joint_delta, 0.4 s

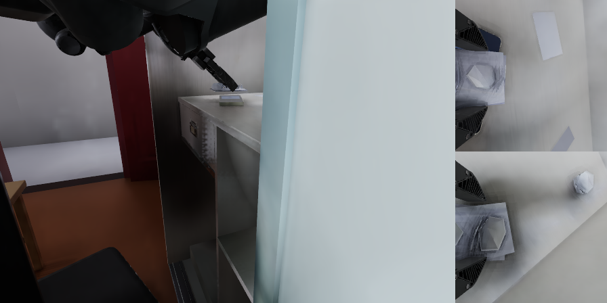R joints 5 -20 -30 -113 -95 56 -86, 364 -492 385, 29 -39 -87, -80 -59 0, 75. L joints -22 21 -34 -113 54 65 33, 494 15 401, 64 -33 -69, -46 -89 0, 75. Camera -92 -615 483, 63 70 -34, 74 -67 0

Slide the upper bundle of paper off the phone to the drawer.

R623515488378476503531486 L510477493489500507530485
